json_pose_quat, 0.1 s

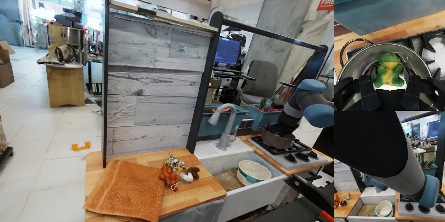R 703 -322 177, 26 -20 -94, -29 -95 12, 52. Camera 268 480 504, 84 -39 -37, -36 -92 15
{"arm": {"position": [0.703, -0.322, 0.177], "rotation": [0.081, 0.977, -0.136, 0.146], "gripper": 0.052}}

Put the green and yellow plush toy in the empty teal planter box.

{"arm": {"position": [0.703, -0.323, 0.177], "gripper": 0.012}}
